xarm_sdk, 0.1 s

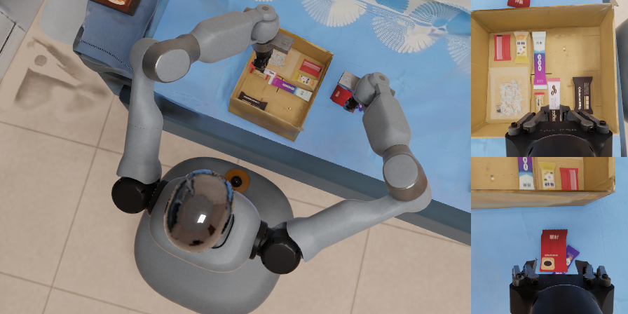R 587 -271 72, 22 7 -97, 97 -13 21, 66. L 542 41 143, -5 -9 -100, -100 5 4, 18. Camera -54 -100 1737, 17 7 -98, 38 -93 0
right.set_servo_cartesian([587.1, -271.1, 71.8, 167.9, -5.4, 83.3])
right.set_gripper_position(553)
left.set_servo_cartesian([542.1, 40.7, 142.9, 177.6, -5.1, -92.9])
left.set_gripper_position(147)

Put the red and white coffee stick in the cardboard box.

right.set_servo_cartesian([591.9, -263.0, 46.3, 168.4, -5.0, 83.7])
right.set_gripper_position(556)
left.set_servo_cartesian([538.5, 42.0, 106.7, 177.5, -5.2, -92.9])
left.set_gripper_position(93)
